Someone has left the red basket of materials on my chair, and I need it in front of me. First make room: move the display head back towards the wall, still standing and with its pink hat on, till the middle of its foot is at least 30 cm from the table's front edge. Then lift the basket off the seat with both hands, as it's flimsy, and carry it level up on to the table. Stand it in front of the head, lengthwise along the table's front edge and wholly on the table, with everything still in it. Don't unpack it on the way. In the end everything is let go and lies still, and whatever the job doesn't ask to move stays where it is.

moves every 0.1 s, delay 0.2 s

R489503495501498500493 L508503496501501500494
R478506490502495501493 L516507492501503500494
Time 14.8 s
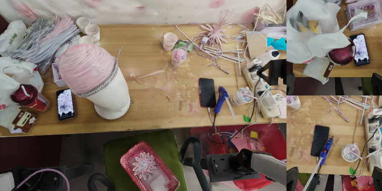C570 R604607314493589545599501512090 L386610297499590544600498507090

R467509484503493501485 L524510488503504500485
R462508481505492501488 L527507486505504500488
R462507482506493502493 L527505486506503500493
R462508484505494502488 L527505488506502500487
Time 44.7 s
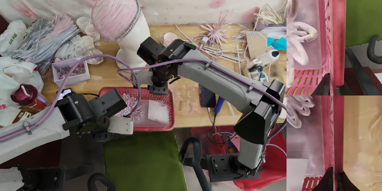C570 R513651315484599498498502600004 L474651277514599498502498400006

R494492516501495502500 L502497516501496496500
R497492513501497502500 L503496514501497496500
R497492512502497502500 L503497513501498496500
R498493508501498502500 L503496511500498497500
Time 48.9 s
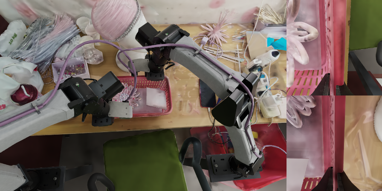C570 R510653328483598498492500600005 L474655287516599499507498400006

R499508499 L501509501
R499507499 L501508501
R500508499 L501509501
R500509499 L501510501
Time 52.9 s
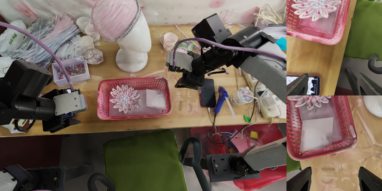C570 R535629316458590505515501599057 L450629284542590514530501405058

R497495500501500503500 L500505499497500499500
R497495500501500503500 L501505500
R498495500501500503500 L501505500
R498495499 L501504500
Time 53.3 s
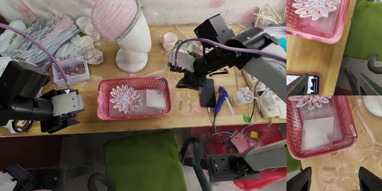C570 R535629316457590505515501599057 L450628283542590514531500405058

R499496499 L501504500
R499498499 L501503501
L501503501
L501502502
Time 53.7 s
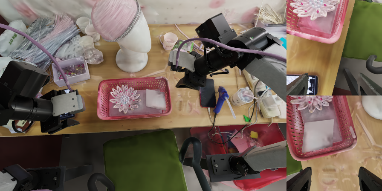C570 R535627315454589506515501599057 L450629283543589512531498405058

L501501502
L501500502
hold
hold
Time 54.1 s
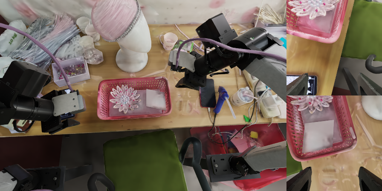C570 R534627315454589506515501599057 L450630283543590511531497405058

hold
hold
hold
hold
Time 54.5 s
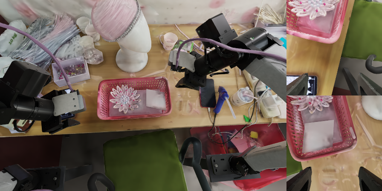C570 R534627315454589506515501599057 L450630283543590512531498405058

hold
hold
hold
hold
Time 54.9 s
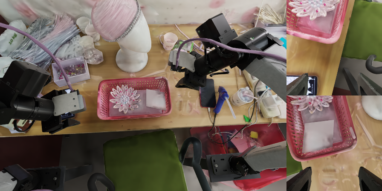C570 R534627315454589506515501599057 L450630283543590512531498405058

hold
hold
hold
hold
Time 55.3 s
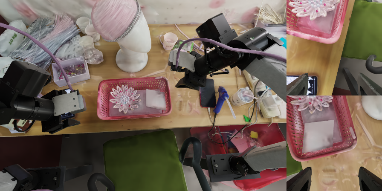C570 R534627315454589506515501599057 L450630283543590512531498405058

done
